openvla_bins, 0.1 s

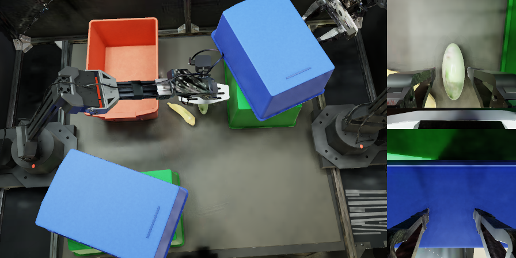R 323 -272 972, -87 48 15, 42 86 -29, 62. L 28 -90 1120, -1 8 100, 100 -6 1, 48. Camera 1061, -1 -31 -95

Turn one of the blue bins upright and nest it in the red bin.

128 128 128 128 128 128 247 127 126 120 128 127 129 191
